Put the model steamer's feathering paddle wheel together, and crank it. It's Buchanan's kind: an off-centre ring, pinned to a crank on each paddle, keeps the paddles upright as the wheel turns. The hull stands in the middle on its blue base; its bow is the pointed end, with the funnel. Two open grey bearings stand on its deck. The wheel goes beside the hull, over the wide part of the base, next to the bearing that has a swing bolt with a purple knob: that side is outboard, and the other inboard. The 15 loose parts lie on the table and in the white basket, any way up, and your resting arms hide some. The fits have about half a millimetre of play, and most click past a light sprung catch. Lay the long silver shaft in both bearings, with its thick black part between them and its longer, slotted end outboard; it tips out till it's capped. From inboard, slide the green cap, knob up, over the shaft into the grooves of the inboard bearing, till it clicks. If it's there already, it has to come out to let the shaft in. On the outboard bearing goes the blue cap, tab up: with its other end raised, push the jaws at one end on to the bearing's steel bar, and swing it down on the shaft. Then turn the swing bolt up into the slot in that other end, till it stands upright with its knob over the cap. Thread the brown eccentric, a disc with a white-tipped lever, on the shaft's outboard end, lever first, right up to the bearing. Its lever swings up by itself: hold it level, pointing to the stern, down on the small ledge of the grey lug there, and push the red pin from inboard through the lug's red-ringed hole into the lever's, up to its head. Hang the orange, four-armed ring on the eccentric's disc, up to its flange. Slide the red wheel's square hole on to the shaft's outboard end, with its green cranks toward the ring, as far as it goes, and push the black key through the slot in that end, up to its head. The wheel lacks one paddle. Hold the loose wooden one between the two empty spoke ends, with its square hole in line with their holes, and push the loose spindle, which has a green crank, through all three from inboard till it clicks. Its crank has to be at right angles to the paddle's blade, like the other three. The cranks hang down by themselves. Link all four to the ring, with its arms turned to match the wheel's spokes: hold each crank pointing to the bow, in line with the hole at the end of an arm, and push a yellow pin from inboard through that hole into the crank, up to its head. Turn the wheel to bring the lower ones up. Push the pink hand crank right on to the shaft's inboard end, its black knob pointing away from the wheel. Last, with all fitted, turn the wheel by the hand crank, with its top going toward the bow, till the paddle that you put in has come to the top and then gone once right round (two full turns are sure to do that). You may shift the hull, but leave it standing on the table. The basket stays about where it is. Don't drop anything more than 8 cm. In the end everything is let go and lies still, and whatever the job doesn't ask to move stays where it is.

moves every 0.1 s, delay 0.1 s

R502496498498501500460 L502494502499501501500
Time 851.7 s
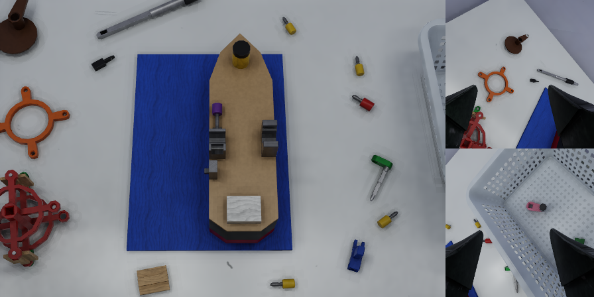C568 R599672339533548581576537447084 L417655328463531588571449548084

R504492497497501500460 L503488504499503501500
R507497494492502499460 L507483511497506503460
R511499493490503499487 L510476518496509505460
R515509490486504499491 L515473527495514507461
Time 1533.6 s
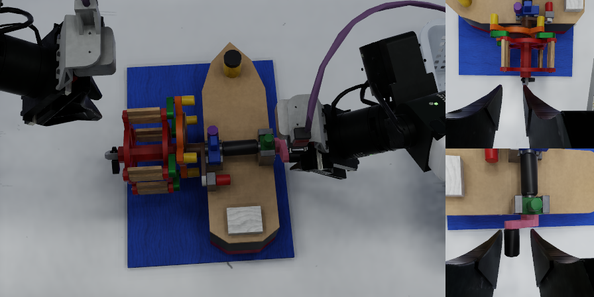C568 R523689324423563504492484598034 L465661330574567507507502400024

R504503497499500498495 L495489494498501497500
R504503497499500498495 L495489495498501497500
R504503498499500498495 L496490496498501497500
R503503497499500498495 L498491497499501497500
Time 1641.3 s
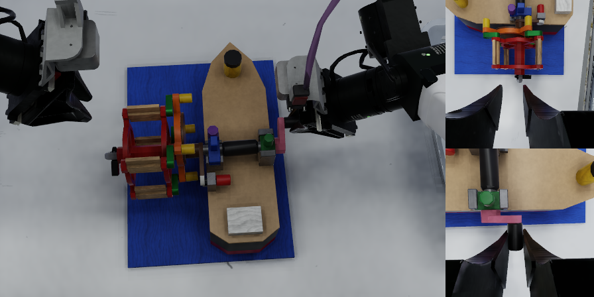C568 R523690337423564503493486599016 L463657328576565504507498400023

R501513503
R501515502
R501517502
R501516501
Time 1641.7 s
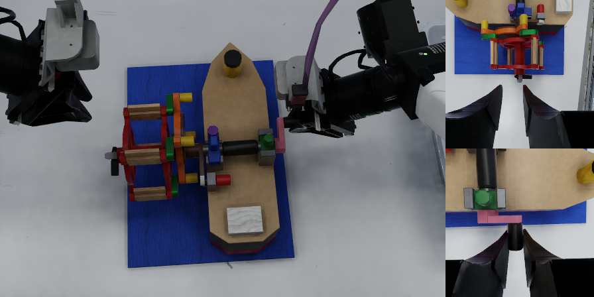C568 R523691337423564503493486599016 L463657328576565504507498400023

R502518500
R502519499
R502518499
R502516498
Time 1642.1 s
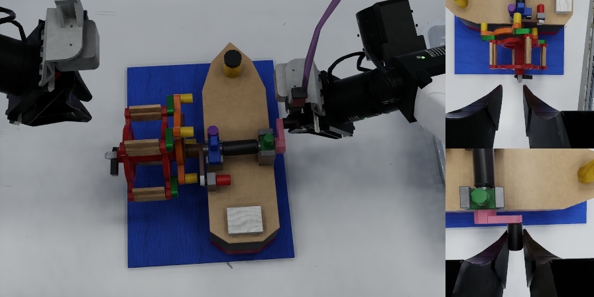C568 R523693338423564504493485599016 L463657328576565504507498400023

R502514498
R502513498
R502513498
R502513498
R502513498
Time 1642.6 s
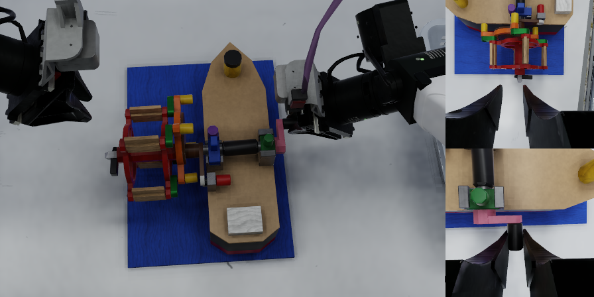C568 R523693338423564504493485599016 L463657328576565504507498400023

R502513498
R503512498
R503509498
R503506498
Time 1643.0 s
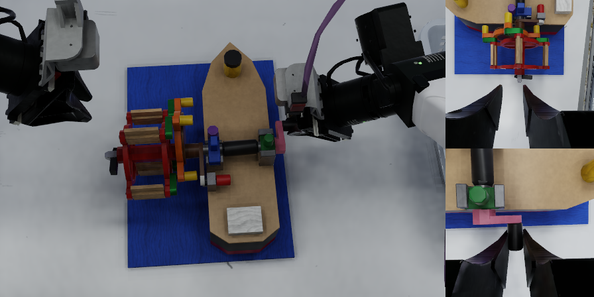C568 R523695338423563504493485599016 L463657328576565504507498400023

R502505498
R502505498
R502505498
R503505499
R503505499
R503504498
R503505498
R502504498
R503504498
R503504499
R502506497
R502508495
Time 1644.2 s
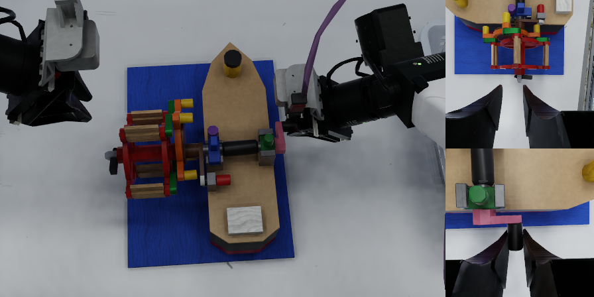C568 R523695338422563504493485599016 L463657328576565504507498400023

R502510494
R502511493
R502510492499501497490
R503509492499501497490
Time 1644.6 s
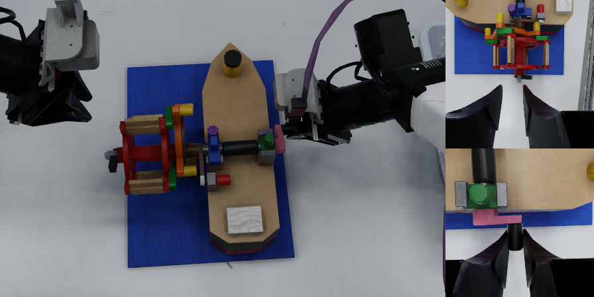C568 R523697337422563504492484598016 L463657328576565504507498400023

R503508491499501497490
R503507491499501497490
R504506490499502496490
R504507489499502496490
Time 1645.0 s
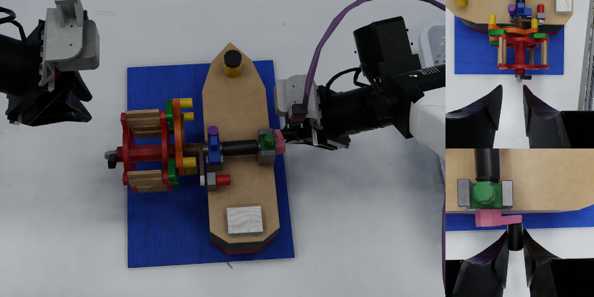C568 R523699336421561504492484598016 L463657328576565504507498400023

R505507487498502495490
R505508485497502495490
R505509483496502494490
R506509481495502494490
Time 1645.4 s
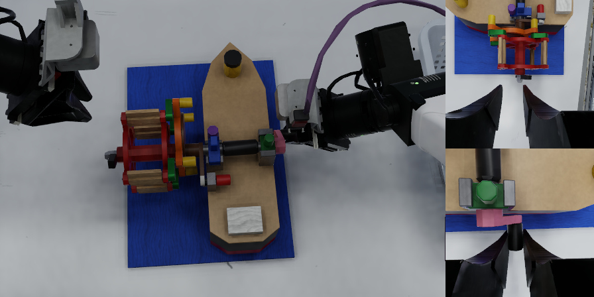C568 R523699336420560506493480598016 L463657328576565504507498400023

R506509480494502494490
R506509478493502494490
R506509478493501493490
R506509479492501493490
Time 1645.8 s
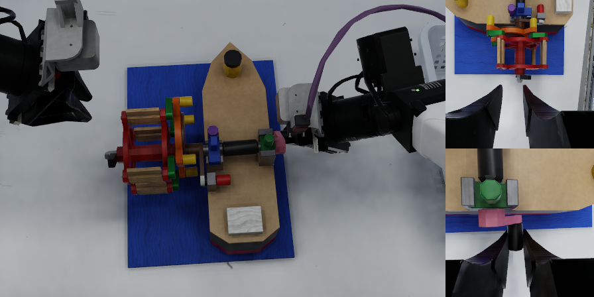C568 R523700336420559508493478597016 L463657328576565504507498400023

R506508479492501493490
R506508479492501493490
R506508479492501493490
R506508479492501493490
R506508479492501493490
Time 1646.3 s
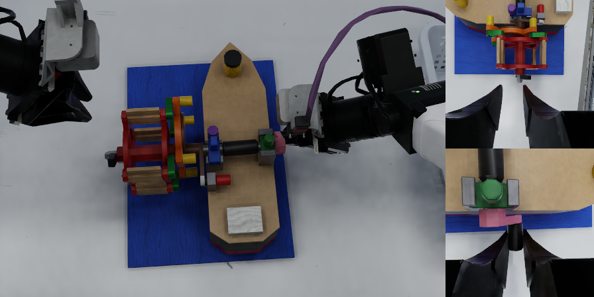C568 R523700336420560508493478597016 L463657328576565504507498400023

R506508480492501494490
R506506482492501495490
R505505484492501496490
R505504486492501497490
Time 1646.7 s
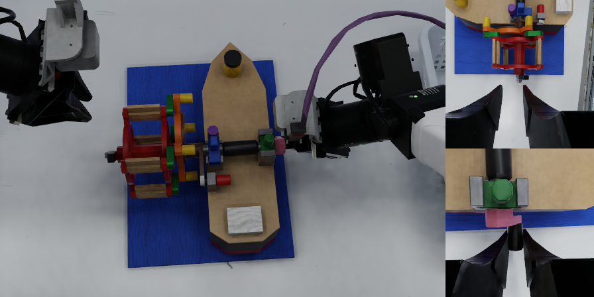C568 R523701334422562508493478597016 L463657328576565504507498400023

R504504486492501497490
R504503486492501498490
R504503487492501498490
R504504487492501498490
R504503487492501498490
R504503487493501498490
R504503487492501498490
R504503487492501498490
R504504486492501498490
R504503490492501497490
R504503494492501497490
R504501497492501498490
R504499501493501498490
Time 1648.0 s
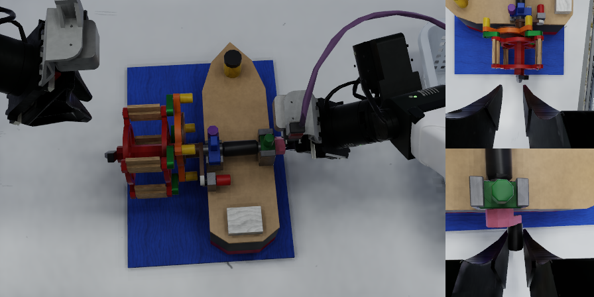C568 R523701334423563508493479597016 L463657328576565504507498400023

R504498503493501498490
R504497504494501499490
R504495506494501499490
R504495506495501499490
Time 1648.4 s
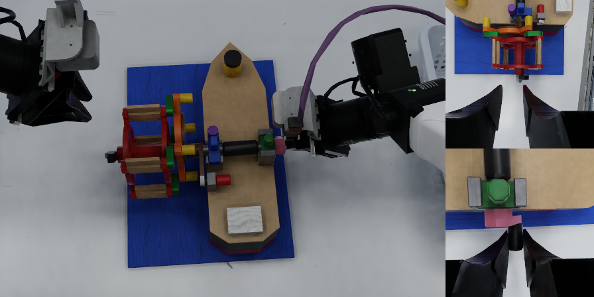C568 R523701334423564506493482598016 L463657328576565504507498400023

R504494507496501500490
R504495506497500500490
R504496504497500500490
R503496504497500501490
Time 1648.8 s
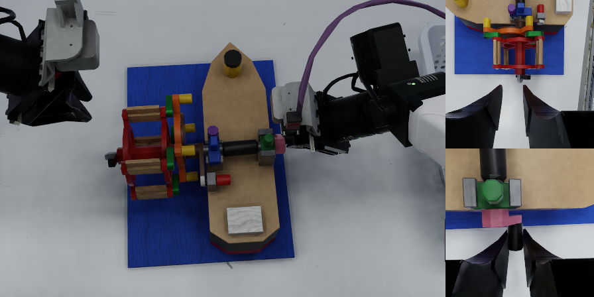C568 R523700335424565505493484598016 L463657328576565504507498400023

R503496505
R503496505
R503496504
R503496504
R503496505
R503496505
R503496505
R503496505
R503496504
R502496503
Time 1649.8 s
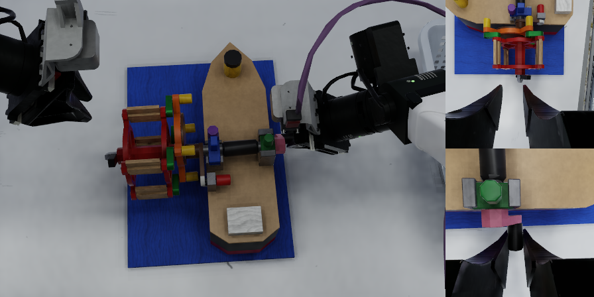C568 R524700335424565504493486599016 L463657328576565504507498400023

R502497503
R502497503
R502497503
R502497503
R502497503
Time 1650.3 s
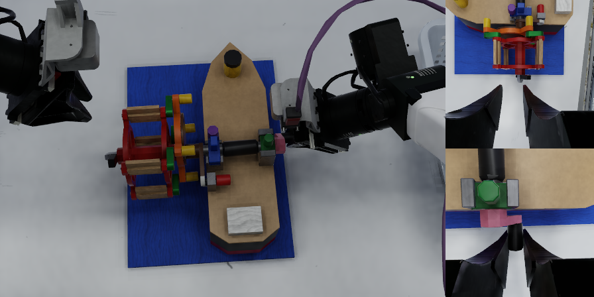C568 R523700335424565503492486599016 L463657328576565504507498400023

R502497502
R502497502
R502497502
R502497502
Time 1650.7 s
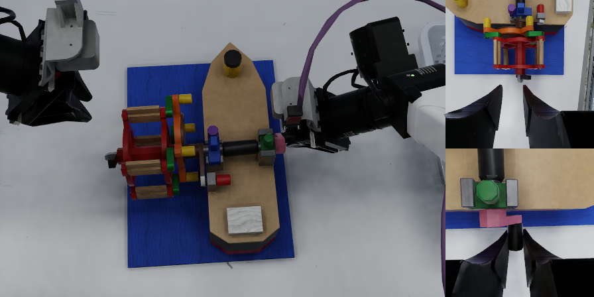C568 R523700335424565503492486599016 L463657328576565504507498400023

R502497502
R502500498
R501503493
R501505491
R502507488
R503506486
R503505486
R503504484
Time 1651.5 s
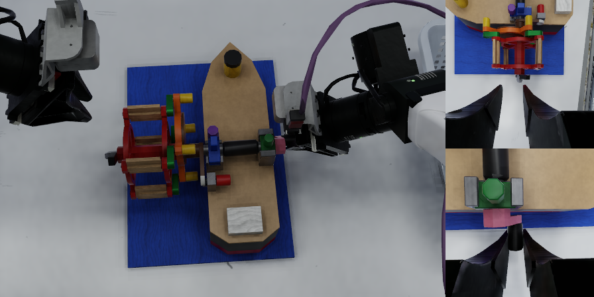C568 R523701334422563503492486599016 L463657328576565504507498400023

R504505482499501497490
R504505480498501497490
R504505478498501497490
R504505479497501497490
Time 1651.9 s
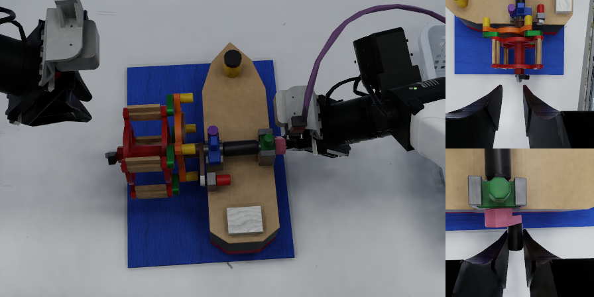C568 R523701334422562505492482598016 L463657328576565504507498400023

R504504480497501497490
R504503482496501496490
R503503482496501496490
R503503482496501496490
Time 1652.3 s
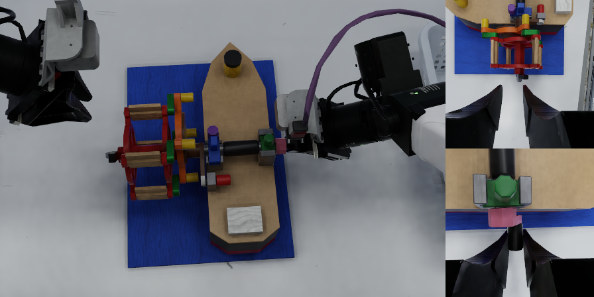C568 R524701333422562506492481598016 L463657328576565504507498400023

R504503483496502496490
R504503483496502496490
R504503483496502497490
R504503483496502497490
R504503483496502497490
R504503482496501497490
R503503482496501497490
R504503484495502497490
R503502485495501497490
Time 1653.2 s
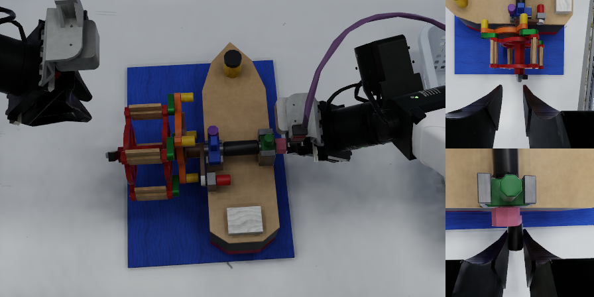C568 R524701333422563506492480598016 L463657328576565504507498400023

R503502486495501497490
R503502486495501497490
R503502486495501497490
R503502486495501497490
R503502486495501497490
R503502486495501497490
R503502487495501498490
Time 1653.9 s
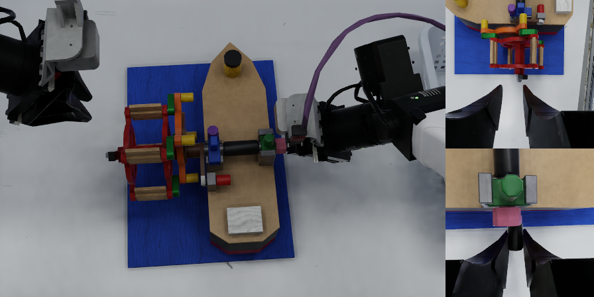C568 R524701332423564507492481598016 L463657328576565504507498400023

R502502487495501499490
R502501491496501500490
R501501495
R500500498
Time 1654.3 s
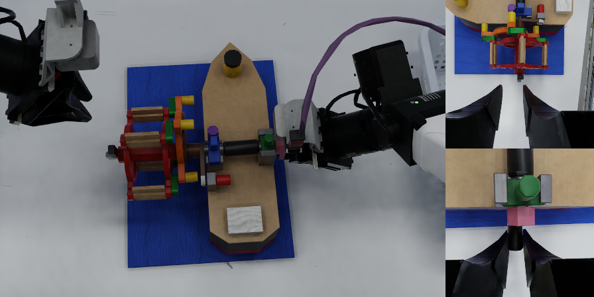C568 R524702329424565505493484598016 L463657328576565504507498400023

hold
hold
R499500496
R499499492
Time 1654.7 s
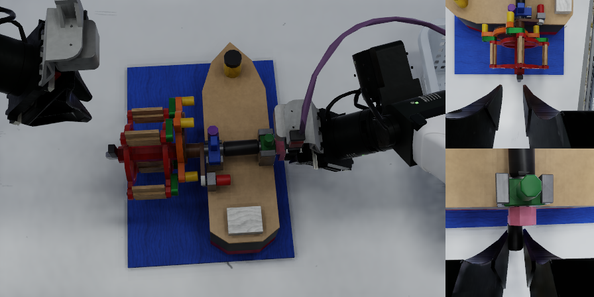C568 R524702329424565504493485599016 L463657328576565504507498400023

R500498490
R501497492
R500497494
R500496495
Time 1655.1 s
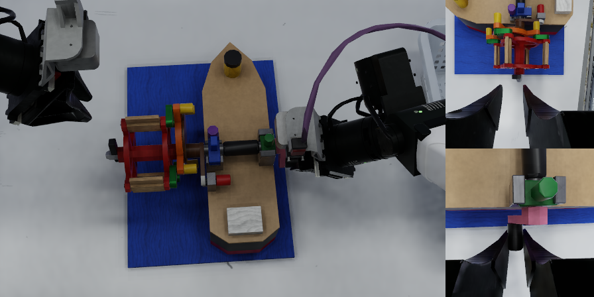C568 R525701326424565504493485599016 L463657328576565504507498400023

R500495494
R500494495
R500494496
R500494496
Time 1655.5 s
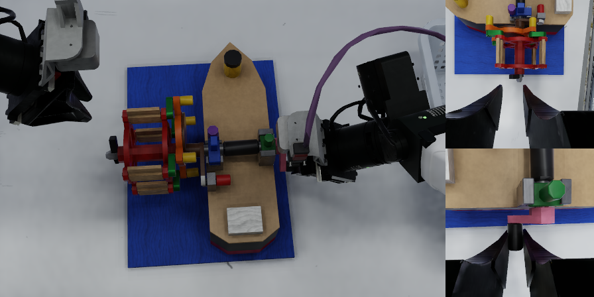C568 R525699323424565504493485599016 L463657328576565504507498400023

R500493498
R500492498
R500492499
R500491499
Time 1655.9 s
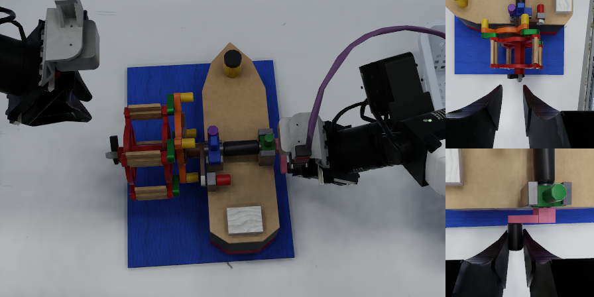C568 R525697322424564504493484599016 L463657328576565504507498400023

R500491500
R500489501
R500488502
R500487503
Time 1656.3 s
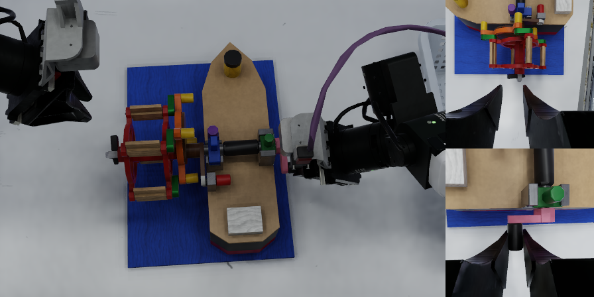C568 R525695322423564505493484598016 L463657328576565504507498400023

R500488503
R499490503
R499492503
R499494503
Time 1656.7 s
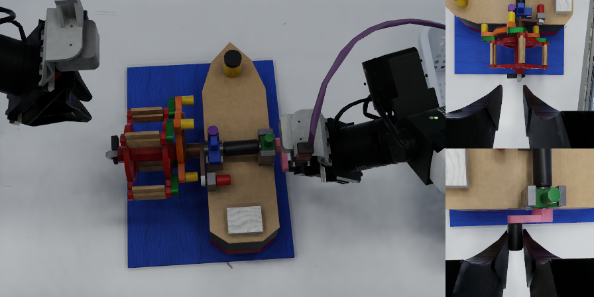C568 R525693322424564504493485599016 L463657328576565504507498400023

R499494503
R499494503
R499494503
R499494503
R500494503
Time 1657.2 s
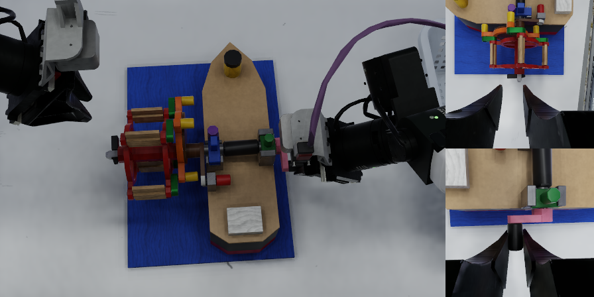C568 R525693322424564504493485599016 L463657328576565504507498400023

R500495503
R500495503
R499495503
R499495503
R499495503
R499495503
R499495503
R499495503
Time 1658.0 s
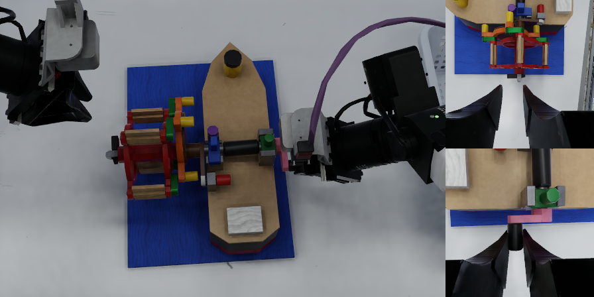C568 R525693322424564504493485599016 L463657328576565504507498400023

R499496503
R500497503
R500497503
R499497503
R499497502
R499497502
R500497503
R499497503
R499497503
R499497502
R499494504
R499491506
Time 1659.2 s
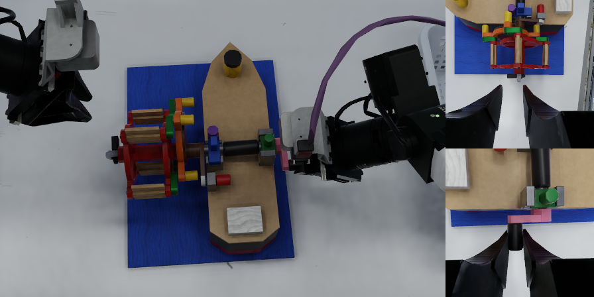C568 R525692322424564504493485599016 L463657328576565504507498400023

R500489508
R500487510
R499489511
R499491511
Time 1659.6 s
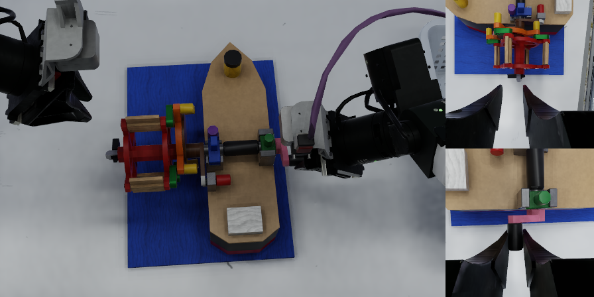C568 R525689323424565505493485599016 L463657328576565504507498400023

R499493512
R499493513
R499492516
R498491518502500502490
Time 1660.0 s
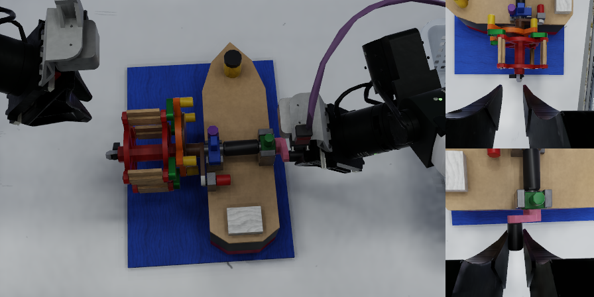C568 R525688324425566502493488599016 L463657328576565504507498400023

R498491518504500503490
R498492520505500503490
R498492522505499503490
R498493524505499503490
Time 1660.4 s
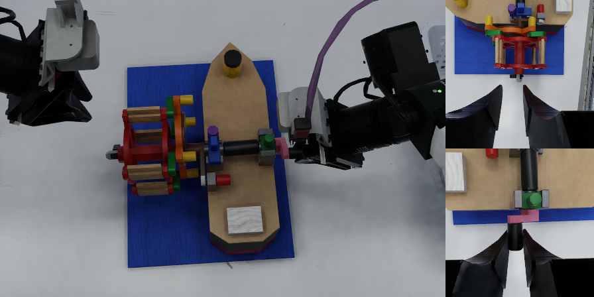C568 R524688324425566502493490599016 L463657328576565504507498400023

R498493526505500503490
R498494525506500503490
R499494524507500504490
R499495523508500504490
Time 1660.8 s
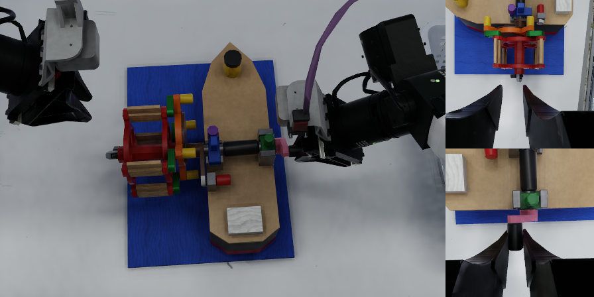C568 R524687325426567500493493600016 L463657328576565504507498400023

R499495523508500504490
R499495523508500504490
R499495523508500504490
R499495523508500504490
R499495523508500504490
R499495522508500503490
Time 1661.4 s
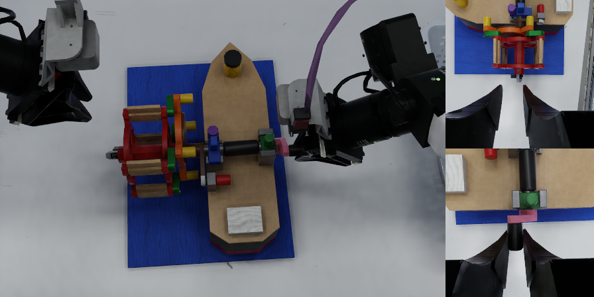C568 R524687325425566499493493600016 L463657328576565504507498400023

R498497519508500501490
R499499514507499500490
R499500511506499500490
R499500510505500500490
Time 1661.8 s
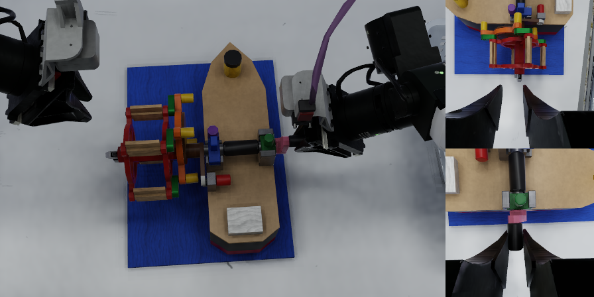C568 R524686328423564501493490599016 L463657328576565504507498400023

R499500509505500500490
R499500509505500500490
R499500509505500500490
R499500509505500500490
R499500509505500500490
R499500509505500500490
R499500509505500500490
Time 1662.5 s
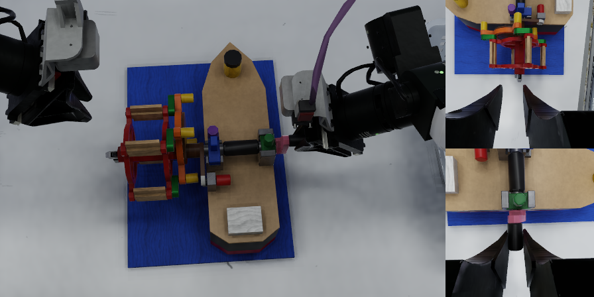C568 R524686328423564501493490599016 L463657328576565504507498400023

R499500508504500500490
R499501506503500500490
R500501505
R500501504
